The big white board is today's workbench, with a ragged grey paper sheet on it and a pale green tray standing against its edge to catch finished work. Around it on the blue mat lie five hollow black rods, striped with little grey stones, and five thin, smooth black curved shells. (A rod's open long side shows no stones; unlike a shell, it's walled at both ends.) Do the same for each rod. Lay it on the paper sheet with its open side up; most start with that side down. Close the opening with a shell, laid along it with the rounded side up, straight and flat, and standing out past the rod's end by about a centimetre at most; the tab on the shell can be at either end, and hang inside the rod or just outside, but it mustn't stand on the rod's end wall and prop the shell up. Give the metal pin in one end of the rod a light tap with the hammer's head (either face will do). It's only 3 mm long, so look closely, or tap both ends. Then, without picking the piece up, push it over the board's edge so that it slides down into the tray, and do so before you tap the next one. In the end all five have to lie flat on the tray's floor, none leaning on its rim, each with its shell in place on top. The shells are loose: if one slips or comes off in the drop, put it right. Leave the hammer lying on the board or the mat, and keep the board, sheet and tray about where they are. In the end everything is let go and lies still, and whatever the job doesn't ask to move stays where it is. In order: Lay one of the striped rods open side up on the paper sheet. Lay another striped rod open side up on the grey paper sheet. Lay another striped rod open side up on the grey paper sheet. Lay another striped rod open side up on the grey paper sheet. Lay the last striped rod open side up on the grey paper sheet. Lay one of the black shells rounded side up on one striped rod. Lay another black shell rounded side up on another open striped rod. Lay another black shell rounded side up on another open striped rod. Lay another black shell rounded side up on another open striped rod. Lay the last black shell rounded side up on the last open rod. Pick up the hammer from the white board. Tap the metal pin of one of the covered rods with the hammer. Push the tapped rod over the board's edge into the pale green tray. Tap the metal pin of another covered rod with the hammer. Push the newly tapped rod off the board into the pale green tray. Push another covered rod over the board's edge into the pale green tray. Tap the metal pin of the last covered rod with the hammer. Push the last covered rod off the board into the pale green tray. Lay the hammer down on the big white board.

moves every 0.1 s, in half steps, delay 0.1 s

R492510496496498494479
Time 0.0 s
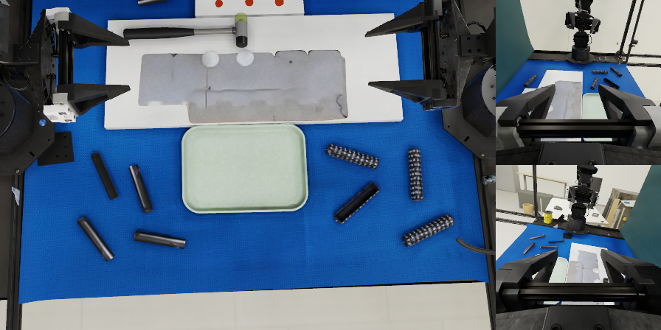C579 R544662317400504496495483598063 L458665315599509506506497400062

R486518489493496486479
R481530485489496477488
R479528483487496475500
R479532483487498473500
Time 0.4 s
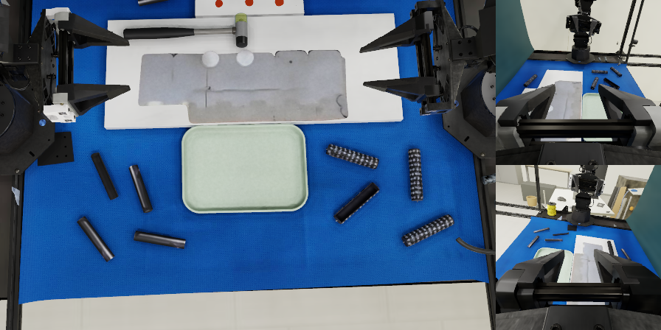C579 R543667315401513493492488599043 L458665315599509506506497400062

R481534485487498473500
R481538481485498469500
R479546479484500465500
R481550477484500461500
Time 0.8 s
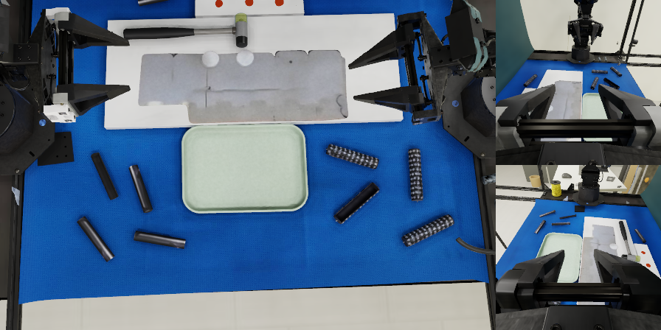C579 R540675312405531491490498599043 L458665315599509506506497400062

R485550475484500461500
R489550475486502461500
R493548476486504459500
R497550476490504459500
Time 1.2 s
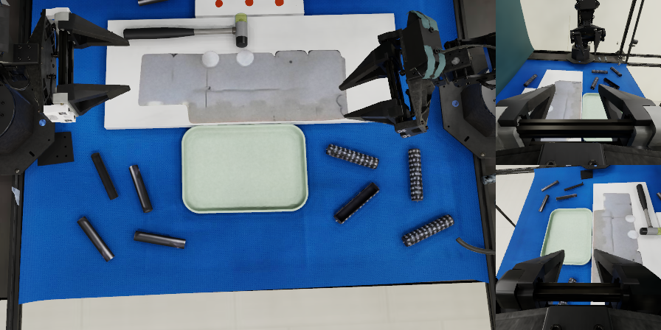C579 R538685308416553488492510599043 L458665315599509506506496400062

R499548478492504460500
R503548478492506462500
R505546478492508462500
R509544478494508460500
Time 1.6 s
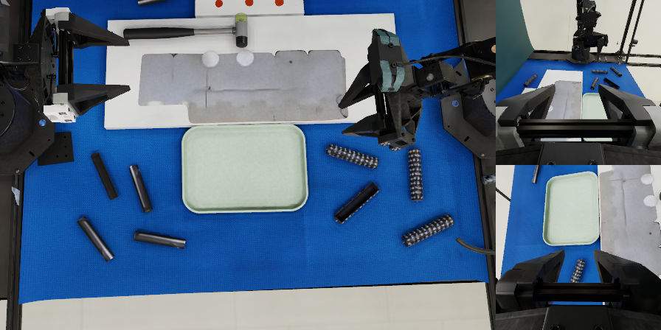C579 R539695305430571487498517599043 L458665315599509506506496400062

R511542479496508460500
R515542481498508462500
R517542483500510462500
R519538483500510462500
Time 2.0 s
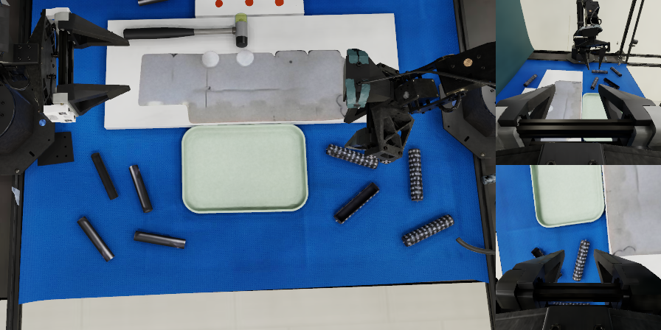C579 R543706301454588488510518598043 L458665315599509506506496400062

R521536483502510462500
R523532485504510464500
R523530485506512466500
R521526487506510468500
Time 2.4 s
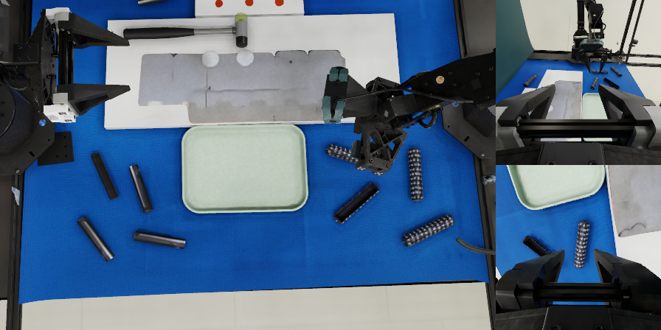C579 R548714299476597492521513597043 L458665315599509506506496400062

R520524491507508472500
R518522493505508476500
R514518493505508480500
R510514494505506484500
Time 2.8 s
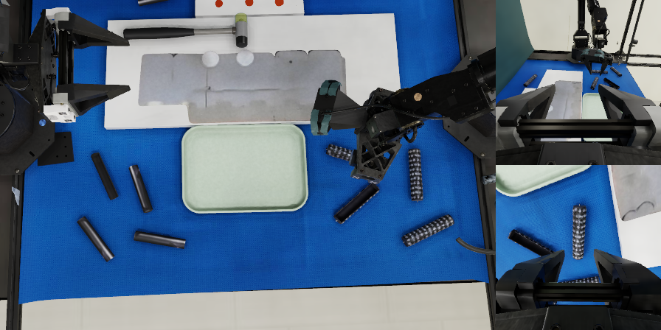C579 R552719297492600497528505596043 L458665315599509506506496400062

R510512494505504486500
R508510498504502492500
R506508498
R504506500502502498500
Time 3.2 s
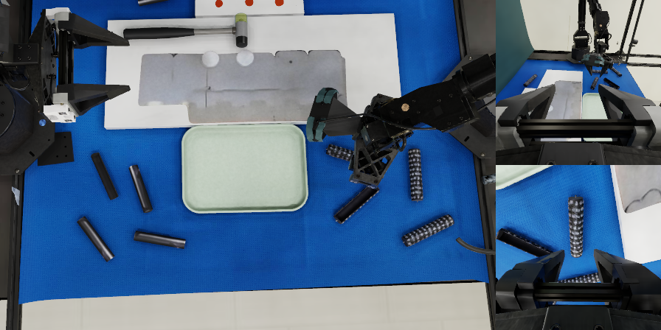C579 R555723297502600500531500595043 L458665315599509506506496400062

R504504502
R504500502
R504498502
R498496502
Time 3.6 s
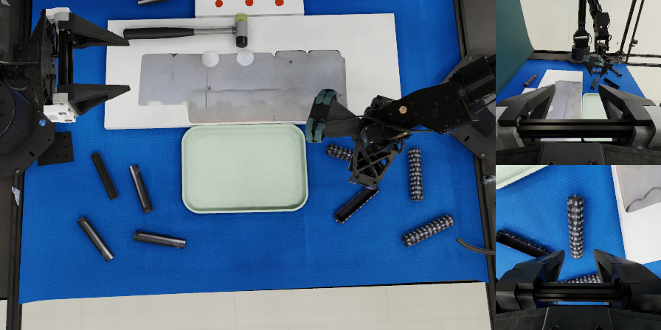C579 R555725296503600500532499595043 L458665315599509506506496400062

R492492502500498504500
R488490501
R488490501
R490490502
R490490502
R490492502
R492492502
R492492502
R492492502
R492492502
R492490502
R492490502
R492490502
R492490504
R492490504
R494492502
R494490502
R494492504
R494492502
R494492502
R494492502
R494492504
R496494504
R496494502
R496492502
R496492504
R496494504
R504510500
R510526496502498502500
R514528499
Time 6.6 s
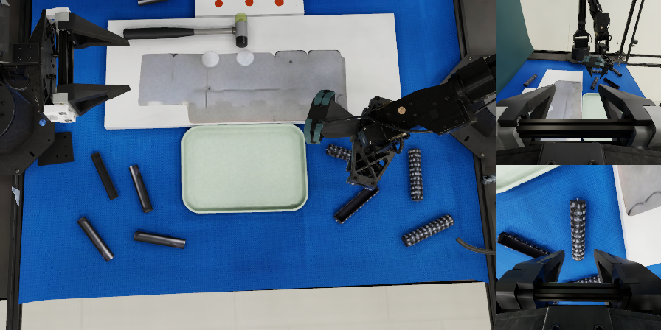C579 R554725296502600500531500595043 L458665315599509506506496400062

R514528499
R510526498
R508520500
R508518500
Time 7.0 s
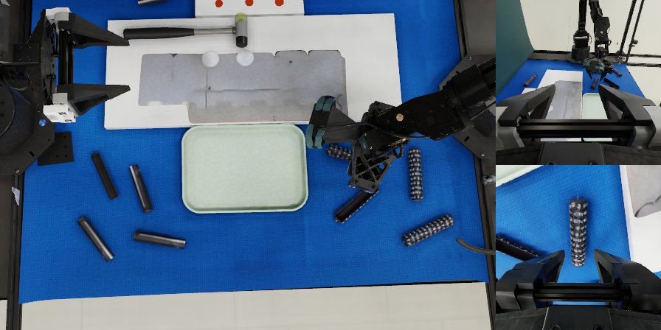C579 R555730296502600500530499595043 L458665315599509506506496400062

R508518500
R508516502
R506514502
R506514502
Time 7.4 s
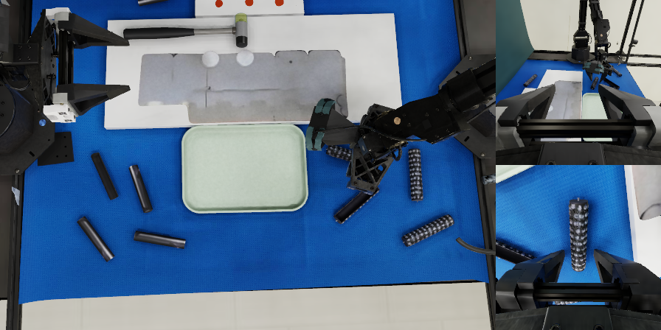C579 R555733295502600500530499595042 L458665315599509506506496400062

R506510502
R506504502
R500500502
R496498500498500502500
R496498500
hold
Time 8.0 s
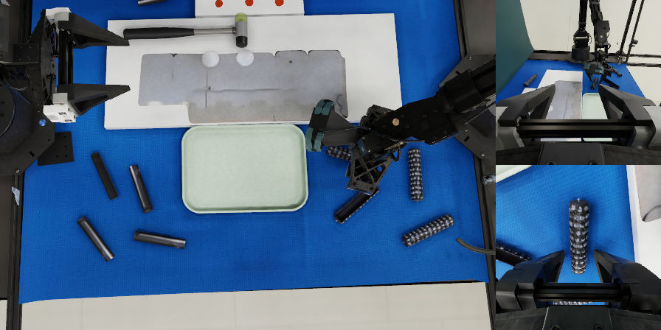C579 R555734295501600500530499595042 L458665315599509506506496400062

hold
hold
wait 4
R498498502500500502468 L500500500500500500488
R498498502500500502468 L500500500500500500488
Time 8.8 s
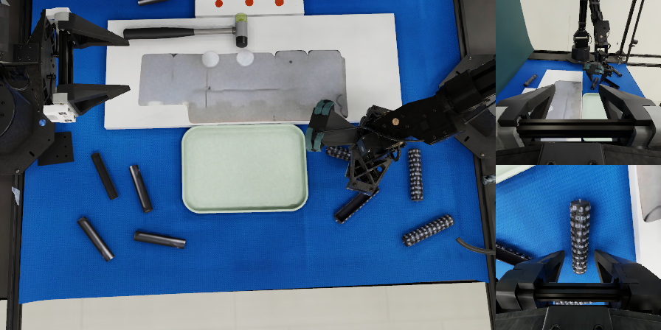C579 R555734295501600500531500595036 L458665315599509506506496400060

R500500502500500500481 L500500500500500500493
R502500502502500500492
R502500502502500500492
R500498502502500500492
hold
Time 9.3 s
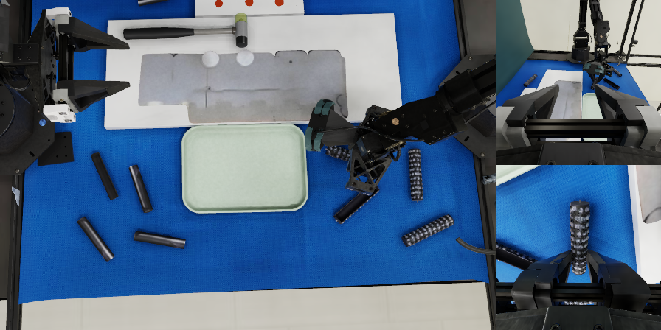C579 R555734295501600500530500595018 L458665315599509506506496400051

hold
hold
hold
L518500501500502498500
L536500502502502496500
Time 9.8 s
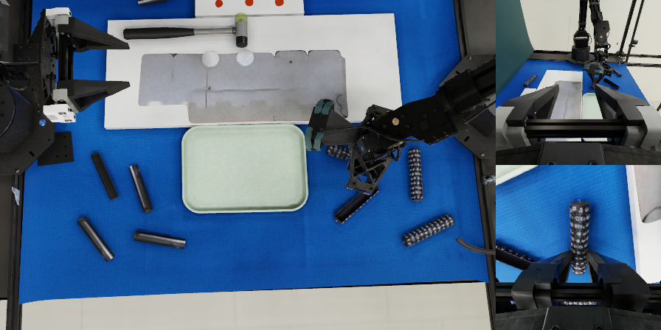C579 R555734295501600500531500595018 L459665315599509506506496400051

R494478500498500502490 L560506505504502496500
R492458500498498504490 L576506506504500494500
R478434499495496512490 L576504506504500492500
R466422498493496518490 L570504505502500492500
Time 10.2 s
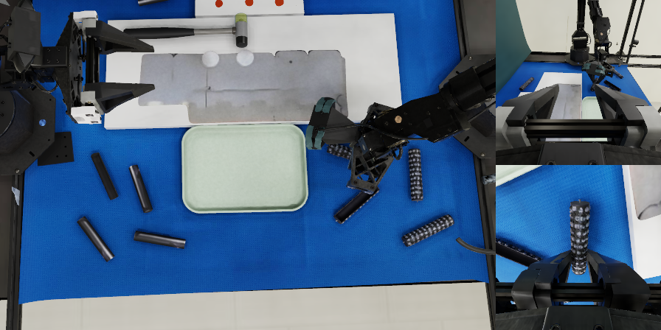C579 R555730295500600500530500595018 L468668316600508505505497400051

R468434500493498518490 L552498503502500492500
R462436502493496520490 L546500500502500492500
R456432500493494526490 L548500500502500490500
R454436500493496526490 L544502498502502492500
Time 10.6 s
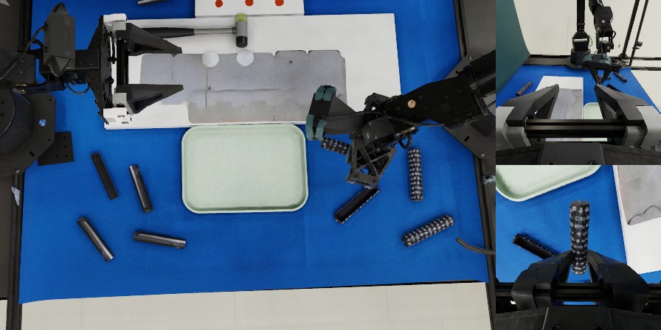C579 R549719296490599496528506596018 L477671317600506505506498400051

R448436499493494530490 L544502498502502492500
R442434505494494536490 L548502496502502492500
R452446504495496530490 L538500496500502494500
R454460506495494530490 L538498494502502492500
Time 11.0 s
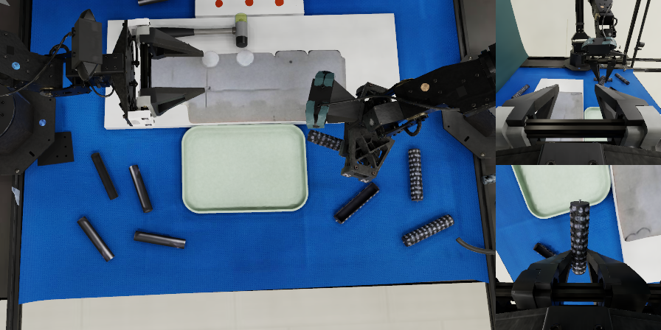C579 R542709296474596492523514596018 L484675317600504505505498400051

R449468510496492534490 L542502496502502492500
R439470513496494542490 L544504494502504492500
R439476515498494544490 L544502494502504494500
R441488517500492542490 L542498496500502494500
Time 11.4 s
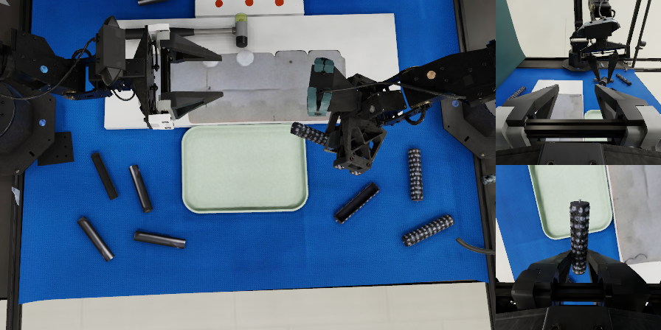C579 R532704298455589489516520597018 L491679316600503504504499400051

R443498519502492540490 L540496498500500492500
R449500522502496540490 L536492496500500492500
R453500522502496542490 L534490494500502494500
R457494524506494544490 L530488495500502494500
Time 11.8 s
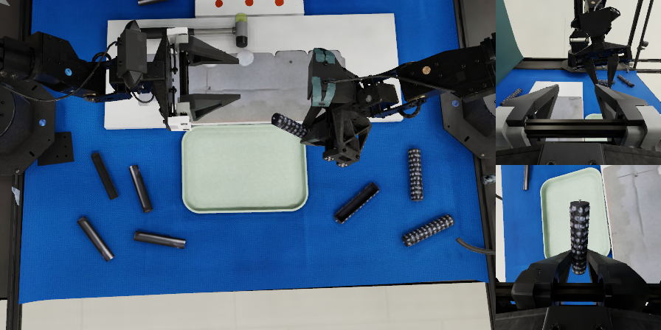C579 R523703301435575487507522597018 L497682316600502504504499400051

R461492528506496544490 L528484495500502494500
R467488528506498544490 L524482497500502494500
R473486527508498544490 L522484497
R481482529508498544490 L514482497
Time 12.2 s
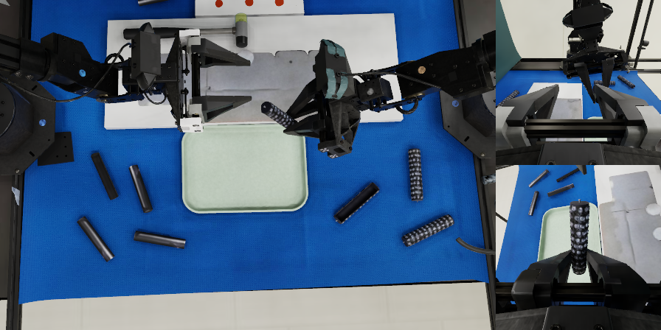C579 R517702305420559488500520598018 L501683316600502503503499400051

R486480531510500543490 L508480498
R490474534510502543490 L504480502
R494474532512502543490 L504478504500498494500
R498474532512504543490 L504478504502498494500
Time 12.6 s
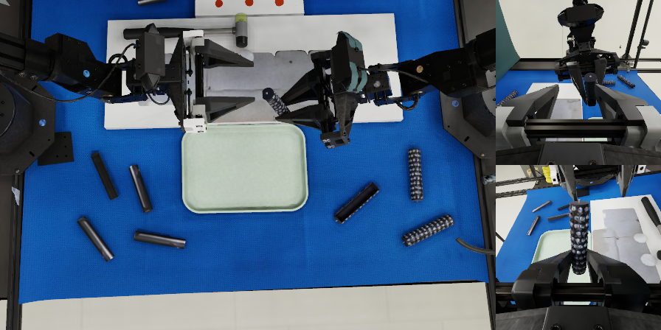C579 R513698310406534490494513599018 L502683316600502503503499400051

R500472532512504543490 L504478504
R489468529512506539490 L504478502
R473464527510506537490 L504478500
R465472518507506526490 L504478502
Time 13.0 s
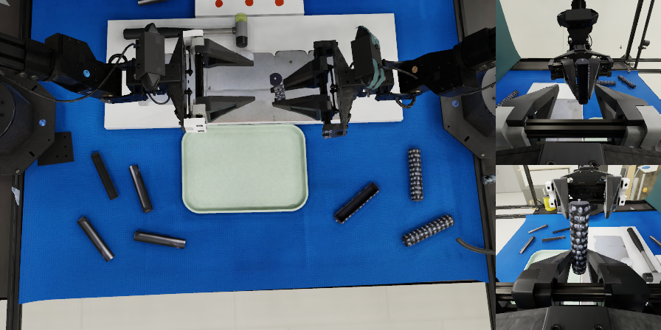C579 R511693314401511493494504600018 L502683316600502503503499400051

R459474516505506520490 L502478502
R461484510504504510490 L504480502
R465488510502504506490 L504480500
R478492507 L502478502
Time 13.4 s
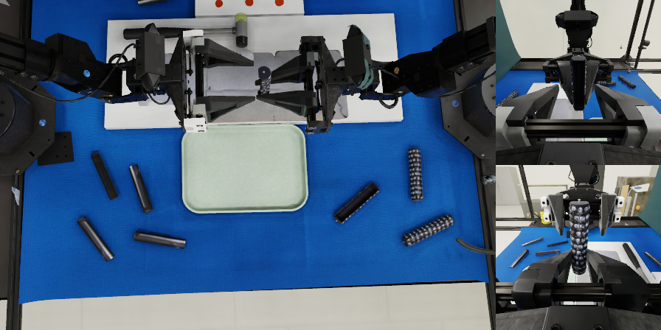C579 R506690316400502495495501600018 L502683316600502503503499400051

R482494503502500504490 L502478502
R484494499 L502478502
R484494495 L504476500
R482490497 L504476500
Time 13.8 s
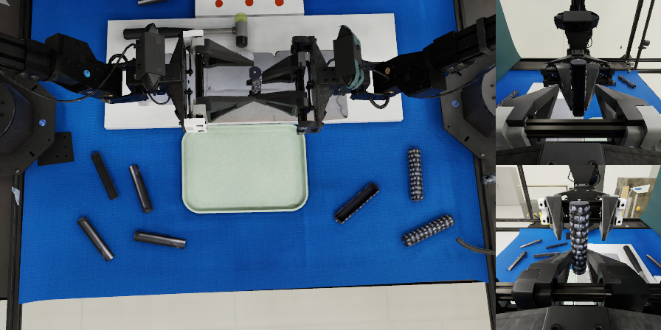C579 R502690316400501495495501600018 L502684316600502503503499400051

R482492497 L502480502
R488492497 L502480502
R494494496 L502480502
R498494500 L502480500
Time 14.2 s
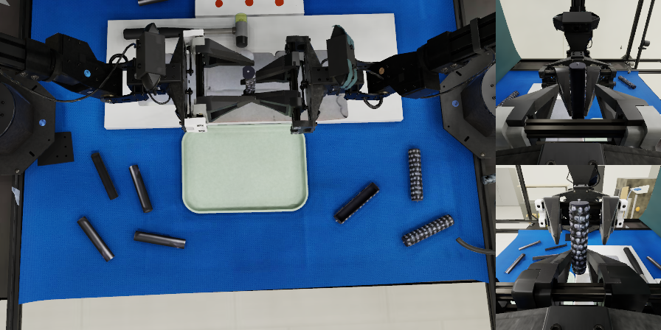C579 R500690316400501495495501600018 L503683316600502503503499400051

R498498502 L502480502
R498496504 L502480500
R498492502 L502480502
R498490502 L502480502
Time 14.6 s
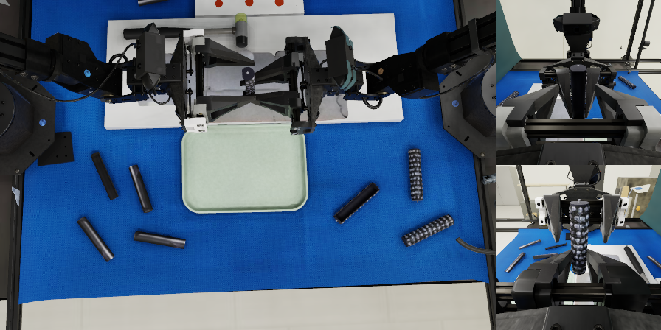C579 R500691316400501495495501600018 L503683316600502503503499400051

R498490502 L500482502
R498490502 L500482500
R498490502 L502482502
R498494502 L502480502
R498494502 L502480502
L502480502
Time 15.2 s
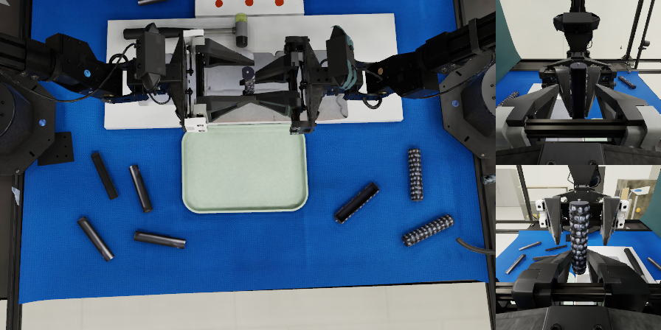C579 R499690316400500495495501600018 L503683316600502503503499400051

L500482502
L502480500
L502482502
L502480502
L502482500
L502480500
L500482500
L502480502
L502480502
L502482500
L502482502
L500482502
L502482502
L502482502
L502480502
L500482502
L502486498500500496460
L504490492500500496460
L502490492500500496473
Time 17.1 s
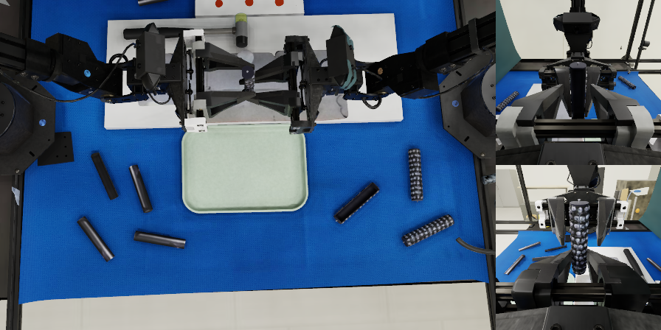C579 R499690316400500496496501600018 L503683316600501503503499400028

L504490494500500496492
L502488496500500496492
L502488494500502496492
L502492498
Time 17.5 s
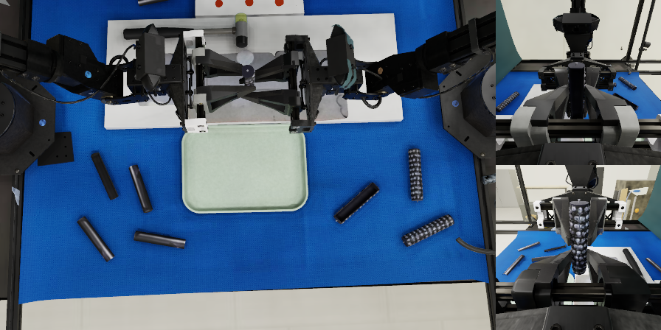C579 R499690316400500496496501600018 L503683316600501504504499400018

L502492498500500498490
L502492500
L502492500
L502492498
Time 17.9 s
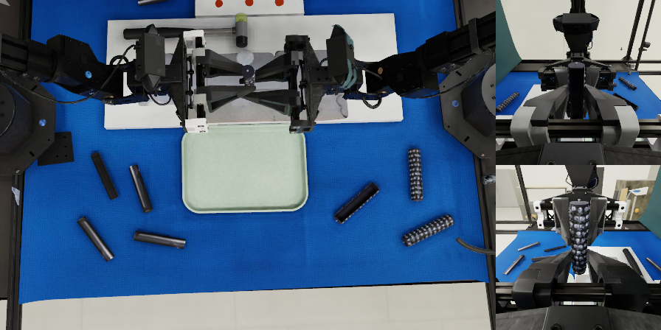C579 R499690316400500496496501600018 L503683316600501504504500400018

L502492500
L502492498
L502492498
L502492500
L502492498
L502492498
L500492498
L502492498
L500492498
L500490498
L502492498
L502492498
L502492498
L502492498
L502492498
L500490498
L500490498
L502492498
L502492498
L502492498
L502492498
L502492498
R500500500500500500525 L500492500
R500500500500500500525 L500494500
R500500500500500500517 L500492500
L500490498
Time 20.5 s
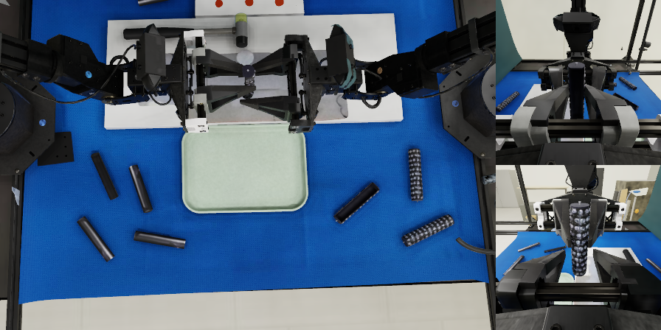C579 R499689316400499496496501600041 L503683316600501504504499400018

R502504500 L500492498
R504506502 L500492500
R504506500 L500492500
R504504500 L500490498
R504506500 L500492498
R524502503 L480496501498500500490
R544500506 L460500506496498502490
R565512517504504492500 L451516510487496511490
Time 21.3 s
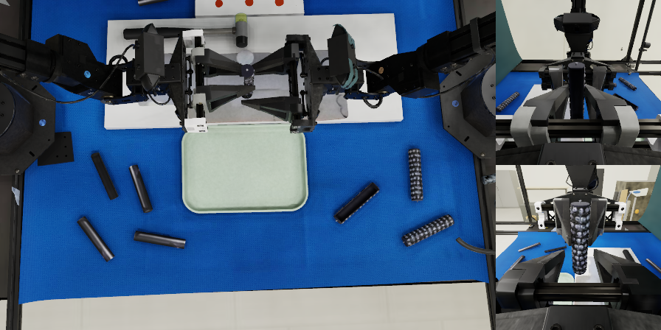C579 R500689316400499495495500600042 L502683316600501504504499400018

R575526526505506486500 L453532510481496519490
R561528531505508486500 L465532510483496517490
R536538546505512480500 L479532513481494519490
R517546561509516472500 L489534515477494521490
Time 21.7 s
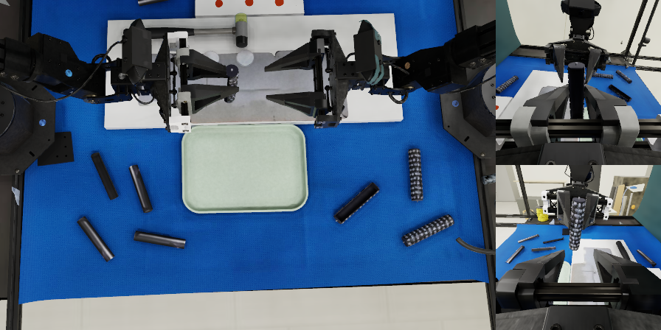C579 R510690319400503497497498600042 L496686317600508505506491401018

R505560572510518464500 L491546518475492527490
R495564572508518462500 L495550518475490527490
R493550554505514470500 L497536514483492519490
R493546556505512470500 L501534516481492519490
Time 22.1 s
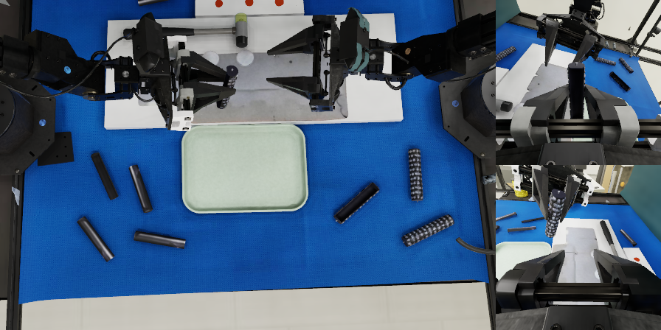C579 R510698329402520507505493600042 L495693318597524506512477403018

R493550564506514466500 L499536516477490523490
R496552578504516462500 L499540520475486527490
R502550580504516460500 L499540518475486527490
R508548578502516458500 L499538518475484527490
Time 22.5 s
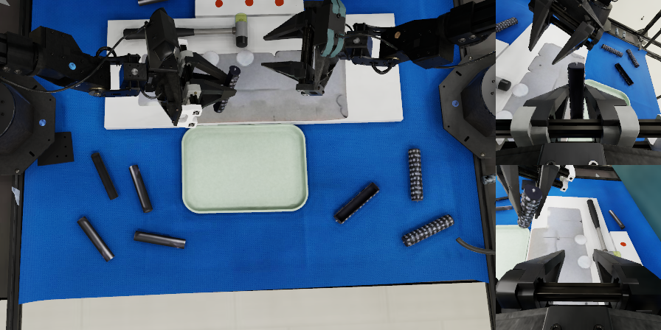C579 R508705340410540516511487598042 L494701320591540507523465409018

R514546577502516458500 L499538520475484527490
R520540575500514458500 L497536518477482527490
R524536575496514460500 L495536520479482527490
R534532576494514458500 L493532518477482527490
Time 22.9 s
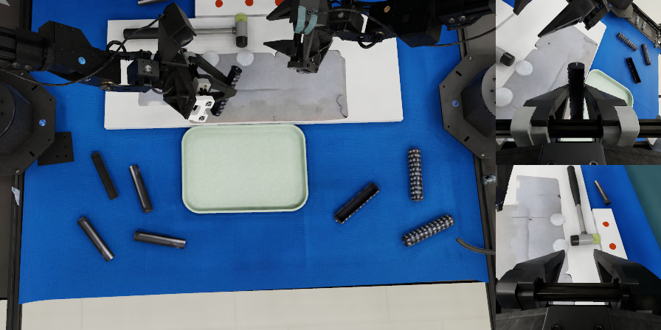C579 R510711353423560523515482597042 L494708322582556508538456419018

R542530576494514456500 L491532518477480527490
R549524570492512458500 L491530520481480527490
R551520567488514459500 L489530519481480527490
R557518559484514461500 L487528517479478529490
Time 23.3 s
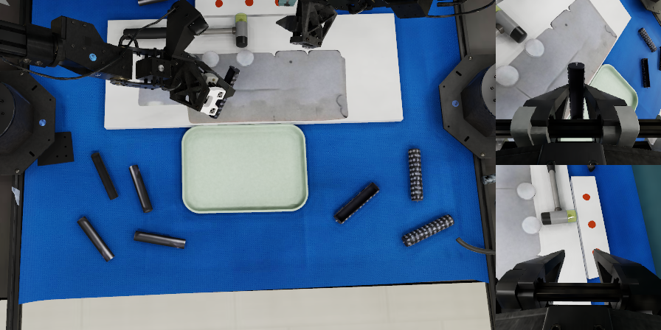C579 R517714365442578526516480597042 L492713324571570509556453432018

R559514555486512461500 L485524517475476527490
R562510549484510461500 L483522515475472527490
R562508543484508463500 L481520515479472527490
R562508535484508467500 L477520515481472529490
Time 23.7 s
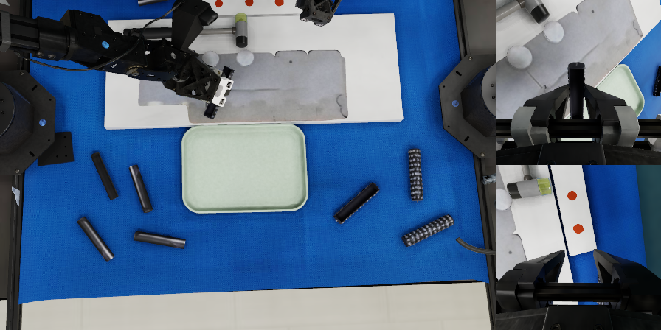C579 R526716374463590522518484597042 L490718326556583507573455449018

R560506533483508469500 L477516517483474529490
R557506527483506473500 L475516517485474529490
R557508525483506473500 L475514517485472529490
R553508523483506477500 L473512515487470529490
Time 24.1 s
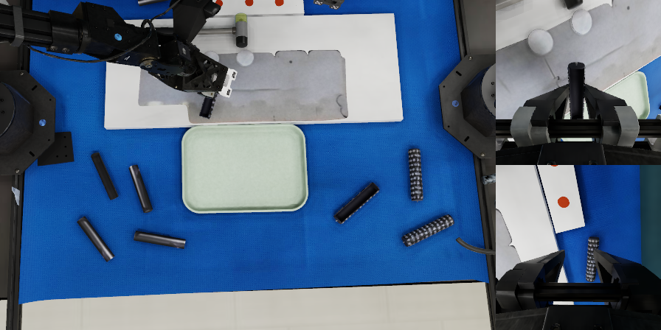C579 R535716378478596515518489598042 L486721327541591505586463465018

R551510516483506477500 L471510515487470529490
R547512514483506479500 L467508514489470529490
R543514512485506481500 L467506514489470529490
R538518510487504485500 L467508512491470530490
